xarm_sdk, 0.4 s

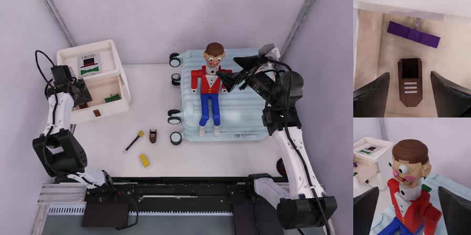R 314 -173 451, 71 68 20, 69 -72 0, 84. L 367 445 195, 57 29 -76, 44 -90 -1, 56. Camera -198 -24 971, 52 4 -85, 1 -100 -4
right.set_servo_cartesian([313.6, -172.6, 450.7, 0.8, -78.5, -137.1])
right.set_gripper_position(841)
left.set_servo_cartesian([366.6, 445.4, 195.0, -179.1, -40.1, 25.5])
left.set_gripper_position(561)

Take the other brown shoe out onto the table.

right.set_servo_cartesian([313.6, -172.5, 450.5, 1.5, -78.5, -137.8])
right.set_gripper_position(850)
left.set_servo_cartesian([367.3, 445.5, 195.2, -179.1, -40.2, 25.5])
left.set_gripper_position(0)
